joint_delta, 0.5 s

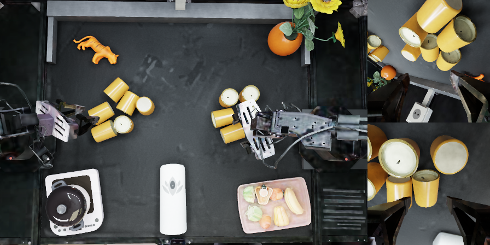R joints -6 -9 42 5 49 152, 16 -175 77, -7 15 -99, -94 -35 1, 54. L joints 13 -48 69 3 29 127, 61 245 131, 18 -62 -76, 46 74 -49, 55. Camera -9 6 856, 7 -3 -100, 0 -100 3

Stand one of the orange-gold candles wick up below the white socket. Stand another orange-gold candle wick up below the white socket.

R498519500511493493501 L512605452516576686500
